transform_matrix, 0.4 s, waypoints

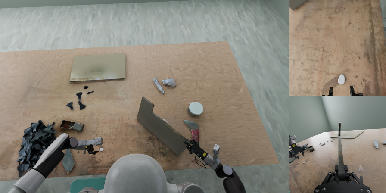R 265 -315 207, 72 69 0, 67 -69 -26, 13. L 294 298 68, 3 -37 -93, -100 -7 -1, 44. Camera 80 -37 1216, 46 -3 -89, -7 -100 0
right matrix: 0.184 0.669 0.720 0.265 -0.190 -0.695 0.694 -0.315 0.964 -0.264 -0.001 0.207; gripper: 0.013
left matrix: 0.066 -0.997 0.032 0.294 -0.924 -0.074 -0.375 0.298 0.376 -0.005 -0.927 0.068; gripper: 0.044

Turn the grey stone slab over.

right matrix: 0.315 0.526 0.790 0.252 -0.393 -0.686 0.613 -0.322 0.864 -0.503 -0.009 0.184; gripper: 0.000
left matrix: 0.066 -0.997 0.033 0.293 -0.924 -0.073 -0.375 0.298 0.376 -0.006 -0.926 0.067; gripper: 0.045
